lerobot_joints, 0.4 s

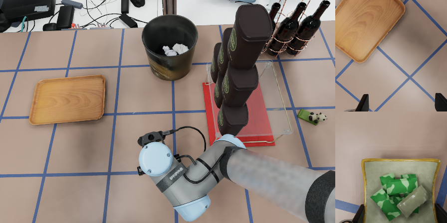R joints 129 -68 121 -151 -95 22, 333 54 13, 14 4 -99, 28 -96 0, 87. L joints -59 -79 -100 -91 89 77, 424 472 336, 0 0 -100, -72 -69 1, 87. Camera 183 1 804, 42 3 -91, -1 -100 -4
{"right_j1.pos": 129.2, "right_j2.pos": -68.1, "right_j3.pos": 120.8, "right_j4.pos": -150.7, "right_j5.pos": -94.7, "right_j6.pos": 22.5, "right_grip.pos": 100, "left_j1.pos": -58.9, "left_j2.pos": -78.5, "left_j3.pos": -99.9, "left_j4.pos": -90.9, "left_j5.pos": 89.2, "left_j6.pos": 76.8, "left_grip.pos": 99}

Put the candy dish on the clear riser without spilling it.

{"right_j1.pos": 128.3, "right_j2.pos": -66.0, "right_j3.pos": 118.2, "right_j4.pos": -150.6, "right_j5.pos": -94.5, "right_j6.pos": 21.6, "right_grip.pos": 100, "left_j1.pos": -58.9, "left_j2.pos": -78.5, "left_j3.pos": -99.9, "left_j4.pos": -90.9, "left_j5.pos": 89.2, "left_j6.pos": 76.8, "left_grip.pos": 99}
